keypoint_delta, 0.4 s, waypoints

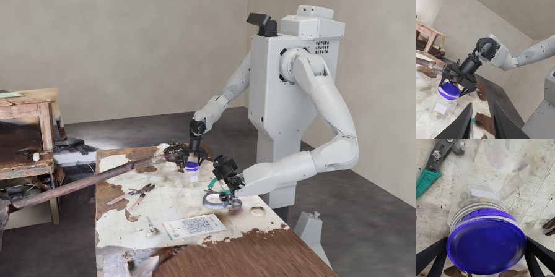R -85 829 1872, -15 99 -6, -84 -15 -51, 86. L 43 693 1637, -34 -20 92, 84 -50 21, 24. Camera 948, 0 34 94, 100 0 0

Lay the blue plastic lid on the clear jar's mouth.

R507503508502499488513502494 L500500500503498501496502499
